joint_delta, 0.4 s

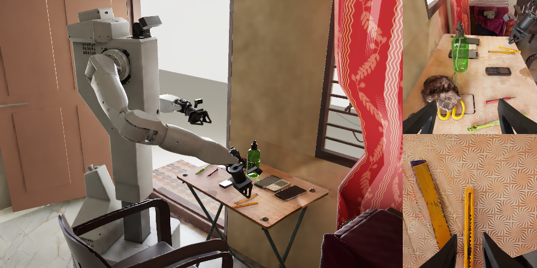R joints -64 -42 92 74 -69 -43 7, 694 -181 55, 29 26 -92, 66 -75 0, 26. L joints -47 20 12 -137 17 16 20, 347 233 229, 87 -42 -27, -43 -90 1, 62. Camera 1027 -1642 889, -33 88 -34, 94 35 0

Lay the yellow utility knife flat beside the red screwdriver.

R503505503492502504503501
